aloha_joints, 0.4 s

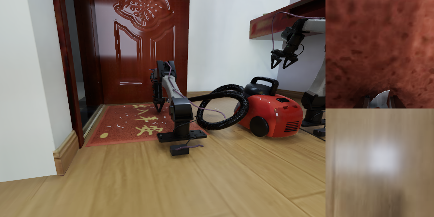R joints -12 74 91 -80 -6 -12, 271 -390 319, 47 1 -89, 2 -100 0, 90. L joints -1 153 139 -83 0 86, 478 346 27, -12 1 -99, -99 -7 12, 13. Camera -569 560 306, 95 -22 -24, -23 -97 0
[-0.009, 2.672, 2.430, -1.450, -0.002, 1.497, 0.14, -0.217, 1.289, 1.594, -1.400, -0.105, -0.213, 1.00]

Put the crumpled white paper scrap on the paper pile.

[-0.009, 2.609, 2.457, -1.500, 0.006, 1.498, 0.12, -0.217, 1.289, 1.594, -1.400, -0.105, -0.213, 1.00]
